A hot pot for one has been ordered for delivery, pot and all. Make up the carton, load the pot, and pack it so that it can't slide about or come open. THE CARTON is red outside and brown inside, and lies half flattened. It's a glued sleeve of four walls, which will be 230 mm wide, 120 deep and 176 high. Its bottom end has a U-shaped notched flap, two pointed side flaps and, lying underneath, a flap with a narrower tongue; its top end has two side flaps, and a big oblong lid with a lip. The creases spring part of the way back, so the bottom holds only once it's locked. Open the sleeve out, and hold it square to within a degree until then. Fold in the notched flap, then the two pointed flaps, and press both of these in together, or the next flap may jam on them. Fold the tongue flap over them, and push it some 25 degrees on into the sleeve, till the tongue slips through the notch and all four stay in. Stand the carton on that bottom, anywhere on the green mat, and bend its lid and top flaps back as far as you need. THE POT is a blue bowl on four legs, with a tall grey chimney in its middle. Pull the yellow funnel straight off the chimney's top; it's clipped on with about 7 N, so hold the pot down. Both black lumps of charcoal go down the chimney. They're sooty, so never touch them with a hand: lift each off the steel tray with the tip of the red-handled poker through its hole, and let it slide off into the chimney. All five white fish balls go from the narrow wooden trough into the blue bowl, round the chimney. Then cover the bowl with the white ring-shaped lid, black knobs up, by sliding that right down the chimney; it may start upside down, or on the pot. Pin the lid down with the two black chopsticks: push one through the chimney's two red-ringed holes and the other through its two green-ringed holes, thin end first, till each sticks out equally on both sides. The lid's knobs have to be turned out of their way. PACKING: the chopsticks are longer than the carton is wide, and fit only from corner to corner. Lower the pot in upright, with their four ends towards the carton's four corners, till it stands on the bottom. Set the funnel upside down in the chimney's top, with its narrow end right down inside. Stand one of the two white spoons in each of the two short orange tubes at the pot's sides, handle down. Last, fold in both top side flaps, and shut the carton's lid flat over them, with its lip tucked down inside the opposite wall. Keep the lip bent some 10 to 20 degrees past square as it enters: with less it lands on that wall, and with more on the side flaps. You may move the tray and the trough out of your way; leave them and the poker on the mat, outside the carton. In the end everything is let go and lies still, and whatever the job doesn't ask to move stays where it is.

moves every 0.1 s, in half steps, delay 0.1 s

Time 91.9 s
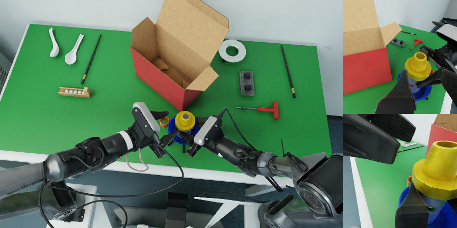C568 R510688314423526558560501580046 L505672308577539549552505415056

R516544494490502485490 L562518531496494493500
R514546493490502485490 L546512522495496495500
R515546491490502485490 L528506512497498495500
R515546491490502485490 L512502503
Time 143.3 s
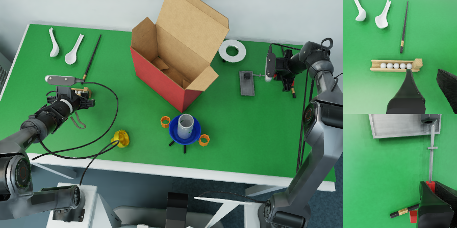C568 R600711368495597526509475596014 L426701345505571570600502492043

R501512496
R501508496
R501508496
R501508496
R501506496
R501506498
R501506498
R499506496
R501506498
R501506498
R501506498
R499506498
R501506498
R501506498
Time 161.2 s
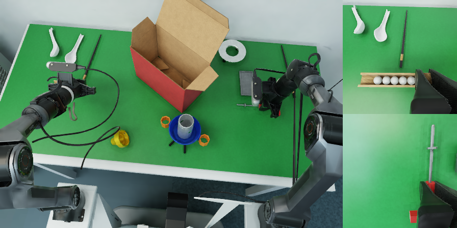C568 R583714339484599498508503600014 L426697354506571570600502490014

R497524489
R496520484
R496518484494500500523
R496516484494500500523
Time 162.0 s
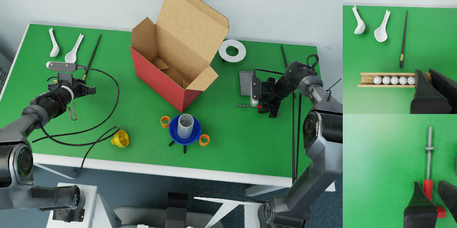C568 R583716339484599500509502600034 L426697354505571570600502491014

R496516484
R497492487
R498472491
R498460493
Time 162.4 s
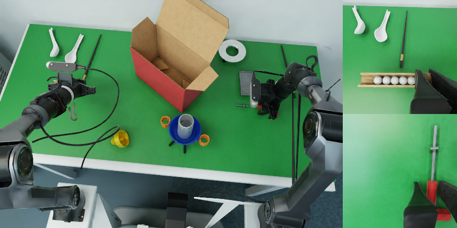C568 R583717338484599497509504599034 L426697354506571570600502491014

R499462498
R501462502
R501464502
R501464502
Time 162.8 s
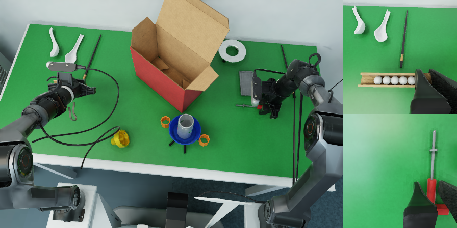C568 R582713337483599496510505599034 L426697354505571570600502491014

R501466502
R501468502
R501468502
R501468502
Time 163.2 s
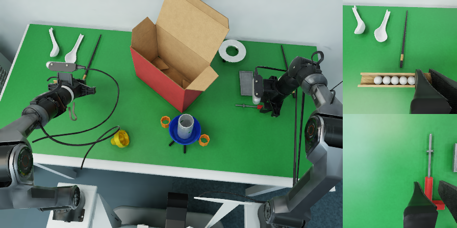C568 R582709337483598496510506599034 L426697354505571570600502491014

R504472501
R502478501
R502482501
R503486503
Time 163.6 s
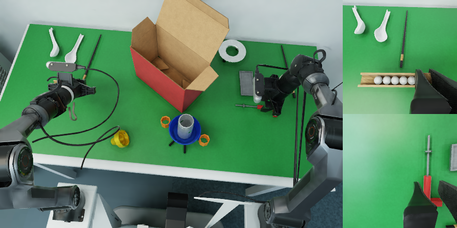C568 R582707337483598496510506599034 L426697354505571570600502491014

R503486503
R503486503
R503486503
R501486502
R502490501
R502492501
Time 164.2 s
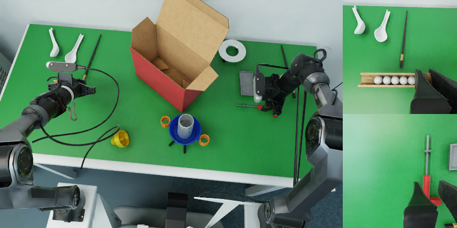C568 R582707337483599496510505599034 L426697354505571570600502491014

R502492501
R502492501
R502492501
R499492502
R499494502
hold
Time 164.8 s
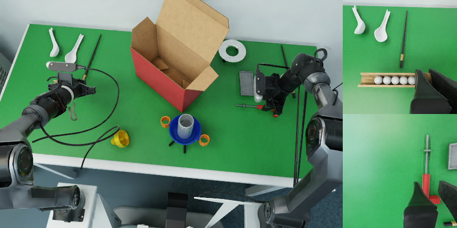C568 R582706337484599497509505599034 L426697354505571570600502491014

hold
hold
R497498510502510501513 L526490486501504502490
R495496519504520501513 L552480475503510505490
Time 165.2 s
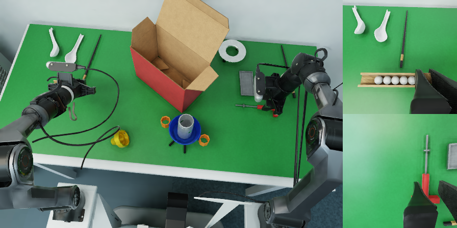C568 R583706337484599497510505599037 L427697354506571570599502490014

R493496527506528500507 L569476465502514507490
R494498523506522500500 L549490470501508504490
R491500525506522502500 L548492467501508504490
R490500528506524502500 L553490462501510504490
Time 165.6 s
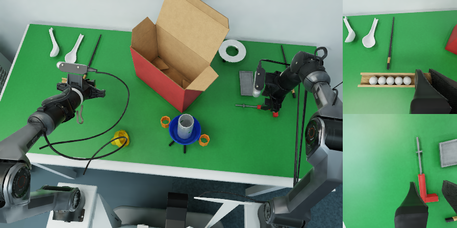C568 R582705339484599499521504598047 L436692351509569572599505484014

R491500535508530502500 L568484456503512505490
R490502528506524502500 L546492467501508502490
R488504528506524502500 L546492467502506501490
R488506530506526502500 L553488462501508502490
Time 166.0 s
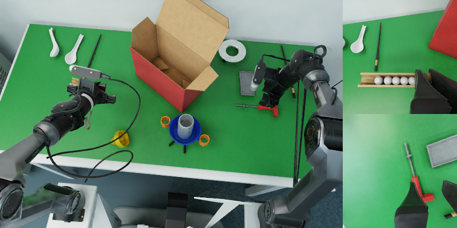C568 R582703343485599504535501594047 L447688346513567573597508475014

R487506534508530502500 L565484457503512503490
R490506528505524503500 L544490468503508505490
R490506528505524503500 L544492466501508502490
R490504530505526503500 L550488461501508502490
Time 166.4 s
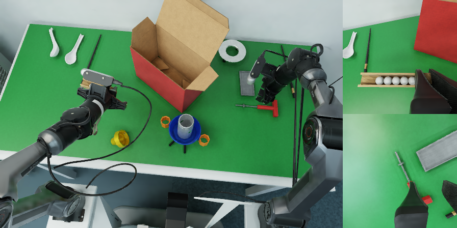C568 R580703347486599508546499589047 L456685341517564575595510469014

R487504534508530502500 L561484456503510503490
R490504528506524502500 L542490468501506502490
R490506528506524502500 L543484470501506502490
R492506531506524502500 L552478468501506502490
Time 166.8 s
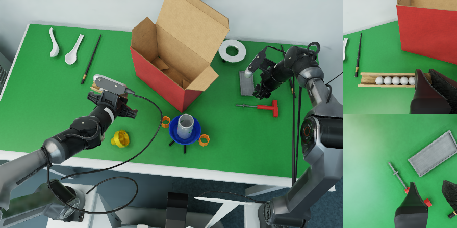C568 R579703351487598513559497580047 L466682335521563575592513463014

R491504535508528502500 L564472461501510502490
R495504528506522502500 L545482472499506502490
R494504530506524502500 L543482472499508502490
R494506531506526502500 L548478467498508501490
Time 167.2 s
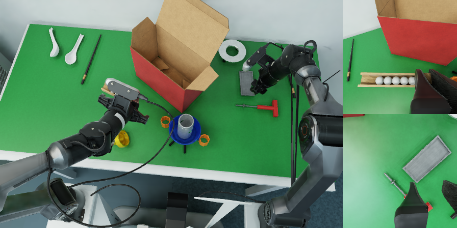C568 R577702355488598517570496572047 L476677330525562574590514458014

R491504535508530500500 L563474459497512503490
R492506529506522500500 L545482471497508503490
R494504530508522500500 L544486468497508505490
R494504531508524502500 L550488466496508507490
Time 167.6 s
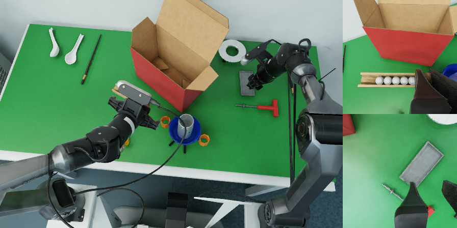C568 R576702358490597520578495562047 L485672325530561573587513453014

R493504535508528502500 L563482459496512507490
R494504530506522502500 L546492469497508505490
R494504530508522502500 L546492467497508505490
R494504531508524502500 L551492462496508507490
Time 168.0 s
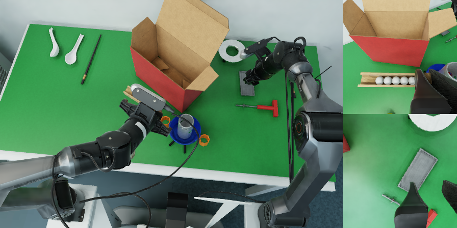C568 R575701362493597524586494550047 L494667319534562571584514447014

R492504537510528503500 L563486457496510507490
R492504529508522502500 L546494469498508508490
R492504529508522502500 L548500467498508508490
R493502533508524502500 L554502460498508508490
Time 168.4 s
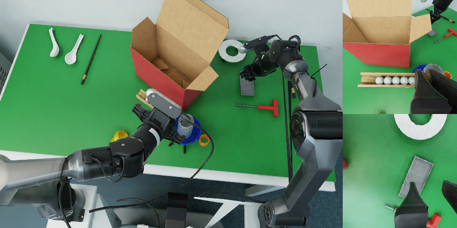C568 R574701366495596528592494538047 L503664313537563568581514443014

R492502537510530503500 L569500452498510508490
R494504530508522500500 L549504465498506506490
R492504529508522500500 L549510465498506506490
R491504533508524502500 L554514460498506508490
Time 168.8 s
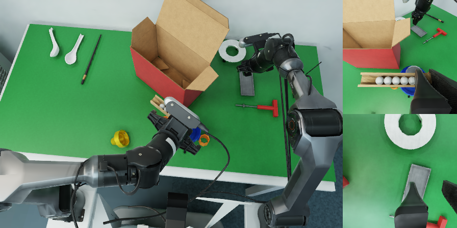C568 R573701370499595531597493524047 L513662306540564566577516439014

R490502537510528503500 L567516451498508508490
R492502529508520502500 L549516463497506505490
R494504530508522502500 L547518463497506503490
R494502531510524503500 L554520460499506504490
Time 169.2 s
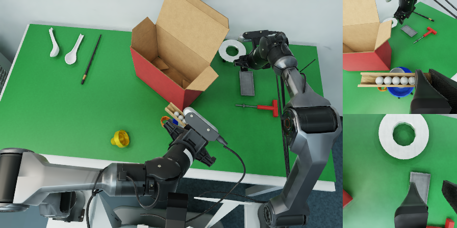C568 R572700374503594533599494511047 L523663300542565564574517435014

R491502535510528503500 L567522451498506506490
R493504527508520502500 L549520463499504504490
R493504527508520502500 L547526465497504503490
R492504529508524502500 L550534461
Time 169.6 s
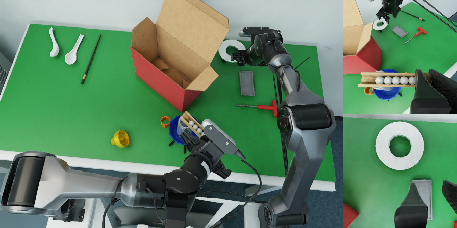C568 R572700377506593536600494498047 L531664293543565562571517432014

R491504533510528503500 L562540452495504503490
R492504523508520502500 L543534464
R492506521506520502500 L537544469494502500490
R493506525508522502500 L537558469490500497490
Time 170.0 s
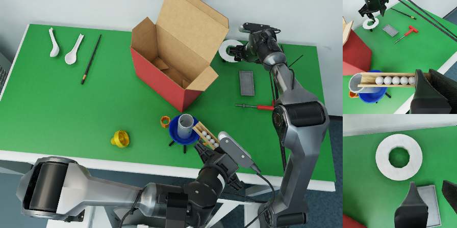C568 R571700382510591539598496483047 L540669287545566560569517430014

R492504529510526503500 L545570464488500497490
R494506521506520502500 L535556470490502497490
R494504521506522502500 L521554485490502497490
R494504523508524502500 L509552496493500496490
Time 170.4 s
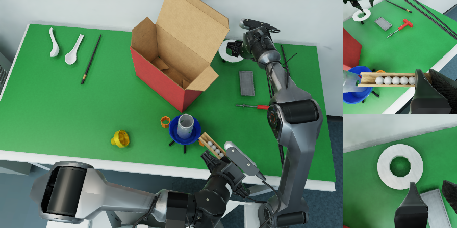C568 R570699385514590541596498471047 L545677283545569558570513430014

R494506523507524504500 L504558501492500498490
R495506519505520503500 L500554506
R497508512504510501500 L494542513
R498508506 L489532518
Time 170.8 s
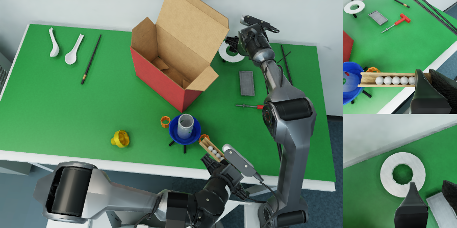C568 R569699388518589543591501458047 L546683281547570554571508429014

R499508504 L487526519
R497508503 L485522517
R497508503 L487518517
R497508503 L487514517
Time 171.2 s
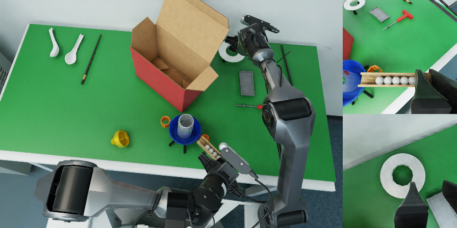C568 R569699389519588543590501457047 L544687283546570554570508430014

R497508503 L487512517
R497508503 L490510514
R498506501 L494508509
R499504502 L496506507
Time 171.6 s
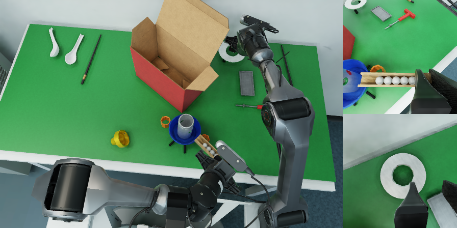C568 R569699389519588543591501458047 L543688285546570554570508430014

L497504505
L497504505
L495504505
L495504505
L497506505
L497506505
L497506505
L497506505
L497506505
L497506505
L497506505
L497504503
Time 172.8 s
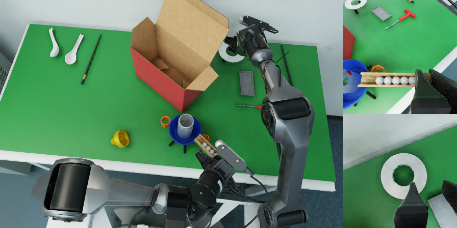C568 R569700389519588543591501458047 L543689286546570554570508429014

hold
hold
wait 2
L495490503490500491490
L493478504482500483490
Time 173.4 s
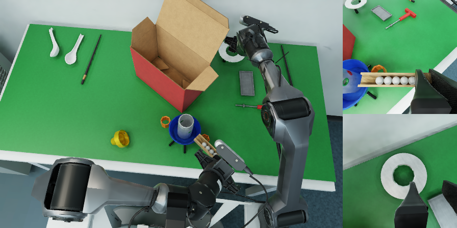C568 R569700389519588543591501458047 L542689286546570554570508429014

L493470504476500475490
L492470506472500474490
L493478502473500476490
L494482500477500479490
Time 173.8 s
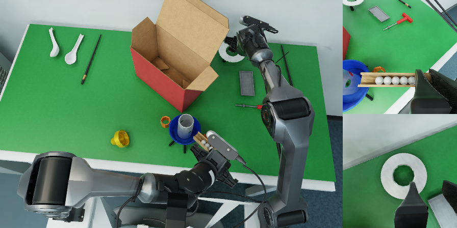C568 R569700389519588543591501458047 L541684288555569546570491429014

L494486498480500482490
L496486499481500485490
L496488499483500487490
L496488499483500487490
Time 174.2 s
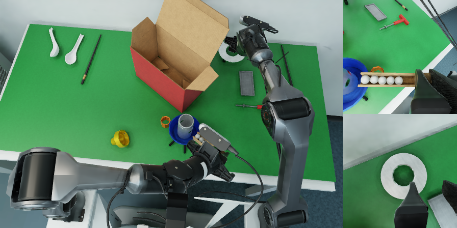C568 R569700389519588543591501458047 L540681288562568539568477431014

L496488501483500485490
L496486501485500486490
L496486501485502486490
L496486501483502485490
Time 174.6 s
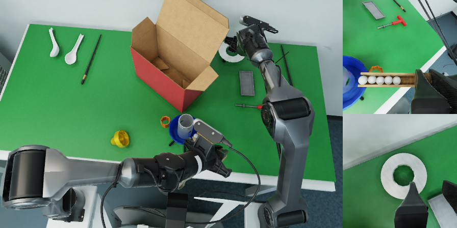C568 R569700389519588543591501458047 L539679289567566534566467433014

L496488501483502485490
L495488503485502486490
L497486503485500486490
L497486503485502486490
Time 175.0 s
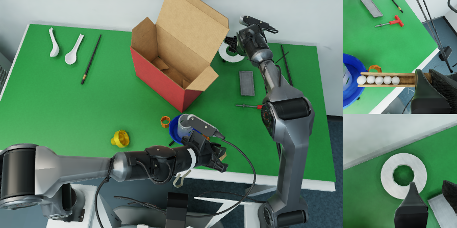C568 R569700389519588543591501458047 L537677290572563529564457436014

L500488500489502489490
L503492497494502492490
L503494497
L503496497
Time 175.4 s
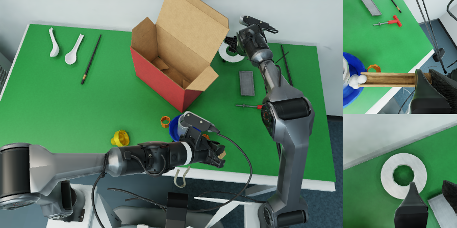C568 R569700389519588543591501458047 L537676291575562525562451439014

L505496497
L505496497
L505496497
L505496497
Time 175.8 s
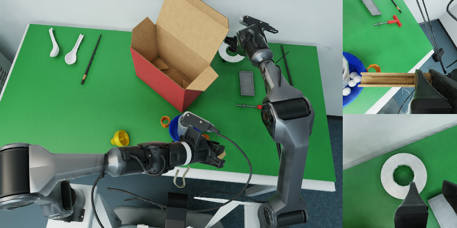C568 R569700389519588543591501458047 L537676291575562525562450439014

L505496497
L505496497
L505496497
L502498499
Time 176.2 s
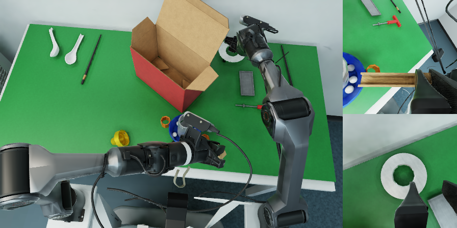C568 R569700389519588543591501458047 L537676291575561525561450439014

hold
hold
hold
hold
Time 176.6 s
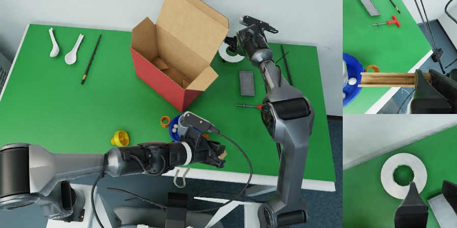C568 R569700389519588543591501458047 L537676291575561525561450439014

hold
hold
hold
hold
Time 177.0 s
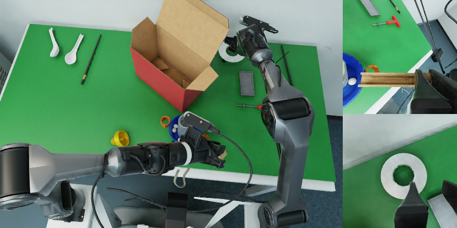C568 R569700389519588543591501458047 L537676291575561525561450439014

hold
hold
hold
hold
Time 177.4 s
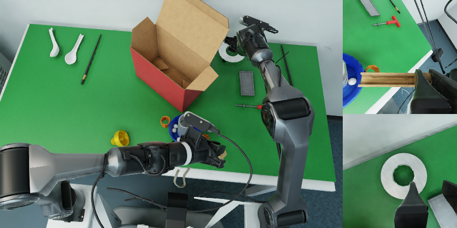C568 R569700389519588543591501458047 L537676291575561525561450438014

hold
hold
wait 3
R503526511 L517500484511500511490
R508550523 L531500469521500522490
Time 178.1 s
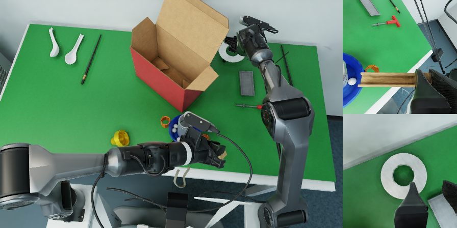C568 R569700389519588543591501458047 L537676290575561525561450438014

R512568532498502499500 L542498459529498530490
R516572540 L541500461536496534490
R518544532 L515480481537496533490
R515518523 L490456499538496529490
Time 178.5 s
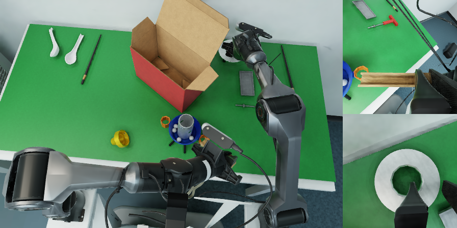C568 R569713392519589540591499458047 L544675283567567533566469432014

R510500515 L461442523532496521490
R503492511 L446442533526498517490
R504490509 L435440541522498512490
R504490507504500499460 L428454545516496510490
